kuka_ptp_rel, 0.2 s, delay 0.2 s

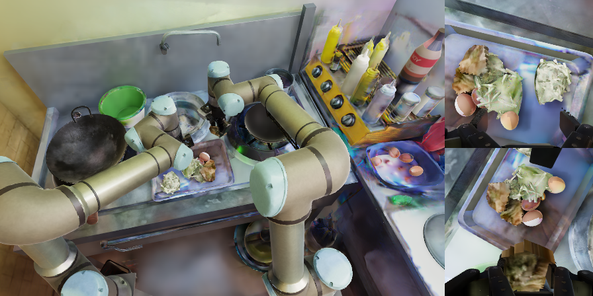R joints 104 -66 81 -102 -86 68, 579 -65 193, -6 7 -100, 80 60 -1, 48. L joints 48 -78 104 -116 -90 -62, 493 108 152, 0 0 -100, -36 93 0, 88. Camera -121 -46 1085, 56 -3 -83, -9 -100 -2

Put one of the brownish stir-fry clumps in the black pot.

R: PTP_REL {A1 -4.00, A2 -0.70, A3 2.31, A4 -5.57, A5 -1.51, A6 -13.44}
R: GRIP(47.7)
L: PTP_REL {A1 -0.16, A2 0.53, A3 -0.19, A4 -0.35, A5 0.00, A6 -0.18}
L: GRIP(87.1)
